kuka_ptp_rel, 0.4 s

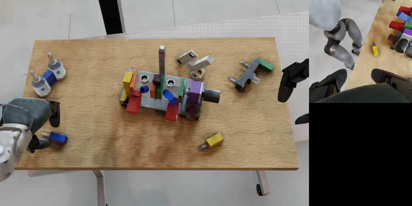R joints -32 -66 -1 0 -2 15 62, 278 -220 248, -34 59 -74, 92 36 -13, 41, tips -28 52 125, -26 100 122, -53 37 50. L joints -47 86 -75 -5 -7 13 14, 287 250 113, -6 -24 -97, 96 -27 0, 33, tips 19 60 120, 21 100 117, 49 35 46. Camera 1 3 803, 46 3 -89, 1 -100 -3

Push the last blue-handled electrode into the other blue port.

R: GRIP(45.2)
L: PTP_REL {A1 0.85, A2 -1.09, A3 0.02, A4 0.33, A5 0.44, A6 0.55, A7 0.76}
L: GRIP(38.9)
